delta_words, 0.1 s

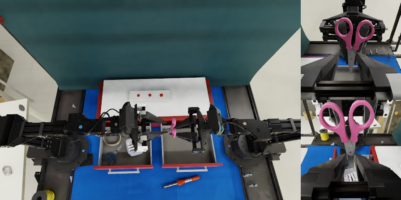R 75 619 159, -99 17 -1, -1 0 100, 12. L 42 588 164, 99 17 4, 4 0 -100, 27. Camera 1012, 0 91 41, 100 0 0

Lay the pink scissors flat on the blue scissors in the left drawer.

R left 2 up 14 near 1 tipleft 2 close 12 L right 1 up 13 near 4 cw 1 tipright 2 close 1
